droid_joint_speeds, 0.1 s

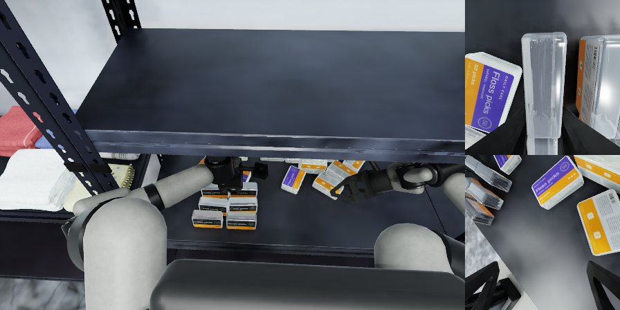R joints 4 75 5 -123 63 55 -41, 396 -239 114, 18 67 -72, 55 -68 -49, 89. L joints -29 36 -53 -113 -35 54 -73, 433 67 47, 5 -13 -99, -100 -1 -5, 29. Camera -33 41 783, 63 4 -78, 5 -100 -1

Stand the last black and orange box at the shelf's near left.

[0.00, 0.00, 0.00, 0.00, 0.00, 0.00, 0.00, 0.00, 0.00, -0.03, -0.02, 0.01, -0.03, 0.03, -0.01, 1.00]
